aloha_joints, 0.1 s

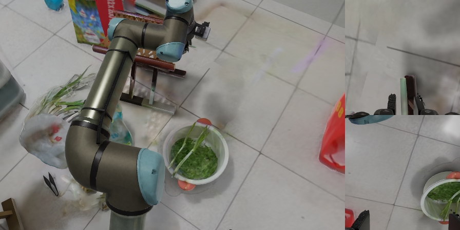R joints 2 -38 -108 -126 61 92, 260 -152 428, 49 -1 -87, -3 100 -2, 88. L joints -82 -130 -48 -71 87 -82, 865 212 313, 35 0 -94, -94 0 -35, 22. Camera 131 -14 1139, 45 18 -87, 36 -93 0
[-1.434, -2.266, -0.839, -1.247, 1.525, -1.431, 0.25, 0.040, -0.659, -1.890, -2.205, 1.062, 1.606, 1.00]

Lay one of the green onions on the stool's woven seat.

[-1.433, -2.267, -0.841, -1.241, 1.526, -1.431, 0.25, 0.040, -0.659, -1.890, -2.205, 1.062, 1.606, 1.00]
